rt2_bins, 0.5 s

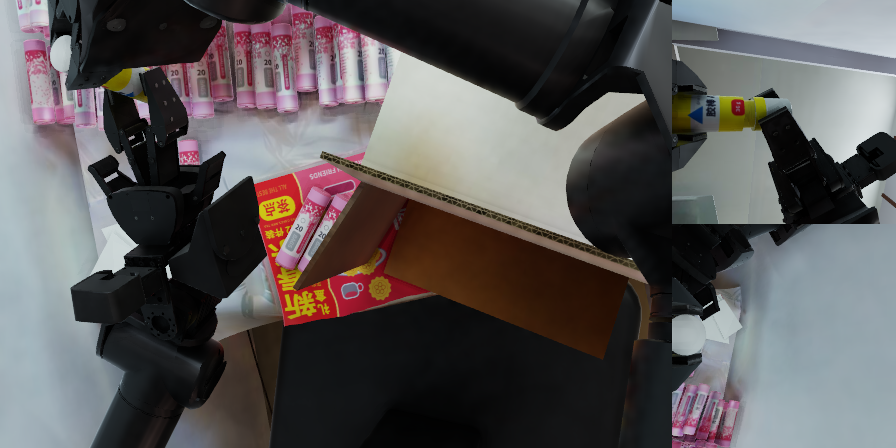R 396 182 417, -45 69 -56, 87 48 -11, 28. L 383 178 345, 93 3 37, 1 -100 5, 29. Camera 288 -180 867, -5 31 -95, -1 -95 -31

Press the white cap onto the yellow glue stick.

0 127 128 119 128 128 128 226 128 128 128 128 128 128 227
